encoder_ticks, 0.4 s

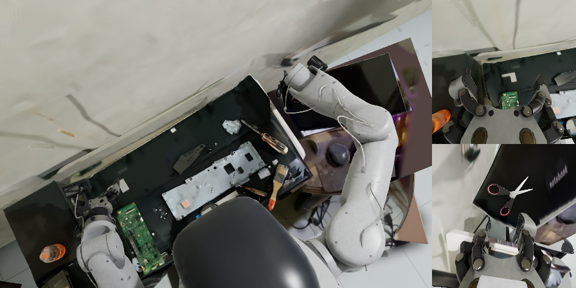R joints -6 -37 -28 -57 81 48 0, 449 -538 -19, 11 -29 -95, -95 -32 -1, 55. L joints 90 -84 -94 -126 78 -6 -63, 453 255 176, 79 -10 -60, -12 -99 0, 121. Camera 172 -7 1251, 20 -11 -97, -49 -87 0
1982,1631,1732,1394,2965,2597,2047,55,3074,1091,976,620,2938,1974,1327,121

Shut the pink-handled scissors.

1960,1578,1692,1453,3059,2573,2003,56,3074,1091,976,620,2938,1974,1327,121
